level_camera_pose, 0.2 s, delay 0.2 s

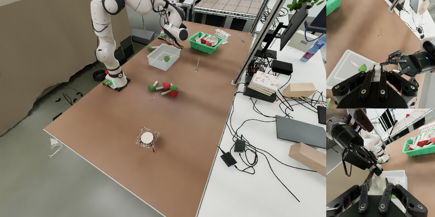R 76 568 1249, -16 42 89, 81 57 -12, 49. L 93 551 1278, 14 89 -44, -7 -44 -90, 20. Camera 874, -2 80 59, 100 2 0
R519642562484542589581557488049 L523638569514589456493456410020

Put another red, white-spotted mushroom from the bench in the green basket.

R515643544489553584576559473080 L538637579510590457490458410000
